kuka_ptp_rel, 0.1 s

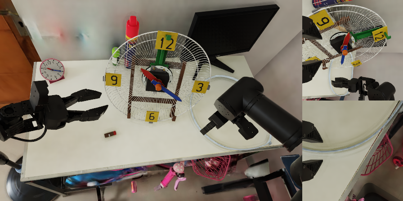R joints -90 -64 101 -87 113 -76 -19, 424 -428 50, 2 1 -100, -52 86 0, 37. L joints -55 61 -56 -118 67 27 -20, 476 16 280, 35 -86 -36, -93 -37 0, 45. Camera 158 -11 893, 44 -20 -87, -15 -98 14

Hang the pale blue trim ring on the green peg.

R: PTP_REL {A1 0.68, A2 0.27, A3 0.03, A4 0.47, A5 -0.07, A6 0.66, A7 0.33}
R: GRIP(37.7)
L: GRIP(45.2)
